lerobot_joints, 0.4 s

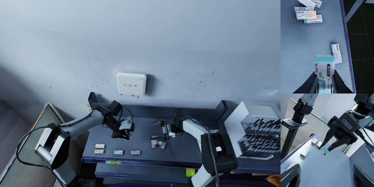R joints 12 97 55 -37 -85 -111, 249 -85 169, -19 98 -9, 82 21 53, 72. L joints -30 98 70 -50 39 57, 243 45 115, -18 -63 -76, -98 8 16, 19. Camera -110 -20 887, 67 1 -75, 4 -100 3
{"right_j1.pos": 12.2, "right_j2.pos": 96.9, "right_j3.pos": 55.0, "right_j4.pos": -37.4, "right_j5.pos": -84.6, "right_j6.pos": -111.4, "right_grip.pos": 73, "left_j1.pos": -30.0, "left_j2.pos": 97.8, "left_j3.pos": 70.1, "left_j4.pos": -50.2, "left_j5.pos": 39.3, "left_j6.pos": 57.1, "left_grip.pos": 20}

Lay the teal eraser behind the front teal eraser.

{"right_j1.pos": 9.8, "right_j2.pos": 90.8, "right_j3.pos": 59.1, "right_j4.pos": -47.9, "right_j5.pos": -56.5, "right_j6.pos": -115.4, "right_grip.pos": 72, "left_j1.pos": -43.0, "left_j2.pos": 105.4, "left_j3.pos": 69.1, "left_j4.pos": -56.4, "left_j5.pos": -1.5, "left_j6.pos": 45.1, "left_grip.pos": 7}
